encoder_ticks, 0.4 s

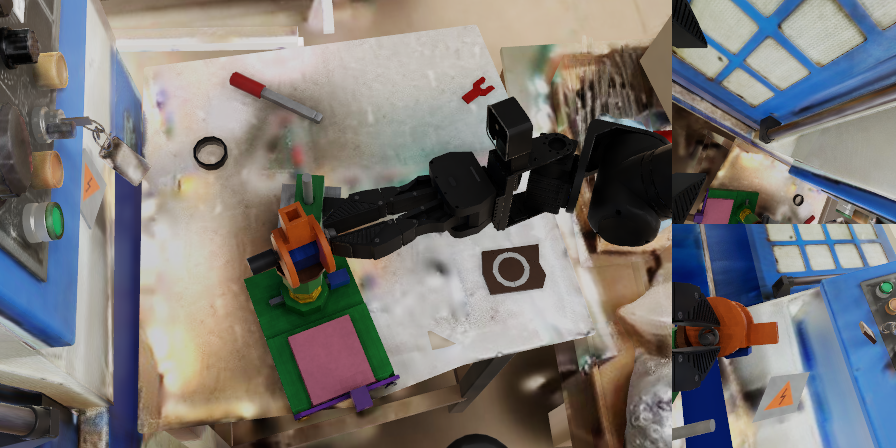R joints -71 -82 126 -106 -85 -47 42, 395 -196 188, 43 90 1, 87 -41 -27, 19. L joints 136 39 -172 -118 -164 69 48, 265 234 528, 54 -9 -84, -16 -99 0, 108. Camera 169 35 1039, 26 -26 -93, -71 -71 0
1245,1119,3478,844,1084,1511,2528,19,3597,2488,94,701,183,2833,2594,108

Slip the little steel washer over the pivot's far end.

1243,1112,3477,844,1081,1514,2536,0,3597,2488,94,701,183,2833,2594,108
